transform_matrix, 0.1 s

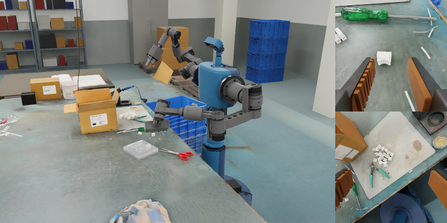R 299 -497 348, 55 1 -83, -55 -74 -38, 68. L 418 18 51, -17 -78 -61, -98 19 3, 28. Camera 942 1678 811, -32 -88 -34, -94 34 0
right matrix: 0.622 -0.553 0.555 0.299 -0.668 -0.744 0.007 -0.497 0.409 -0.376 -0.832 0.348; gripper: 0.068
left matrix: -0.092 -0.982 -0.167 0.418 -0.600 0.189 -0.778 0.018 0.795 0.028 -0.606 0.051; gripper: 0.028

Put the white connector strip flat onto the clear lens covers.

right matrix: 0.622 -0.553 0.555 0.299 -0.668 -0.744 0.008 -0.496 0.409 -0.376 -0.832 0.348
left matrix: -0.112 -0.980 -0.162 0.421 -0.578 0.197 -0.792 0.019 0.809 0.005 -0.588 0.052
